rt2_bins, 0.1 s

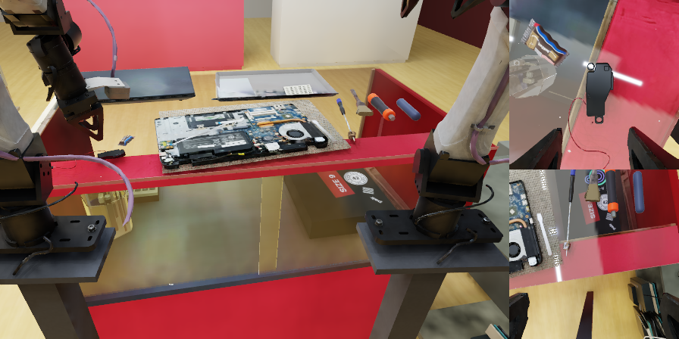R 277 -357 302, 47 -1 -88, -2 -100 0, 90. L 262 293 70, 12 -20 -97, -88 -48 -1, 43. Camera -414 3 417, 83 -5 -55, -5 -100 2

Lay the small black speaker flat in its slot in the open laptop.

0 128 128 128 128 128 128 0 128 127 126 128 128 128 132
